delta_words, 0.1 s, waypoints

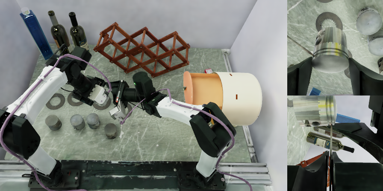R -118 738 492, -94 28 21, -30 -95 -6, 2. L -194 761 469, 35 93 9, -46 25 -85, 59. Camera 944, 4 85 52, 100 -4 0

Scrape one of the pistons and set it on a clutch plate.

R right 0 tipaway 0 close 2 L right 3 down 3 away 3 tipaway 2 cw 6 tipleft 1 close 41
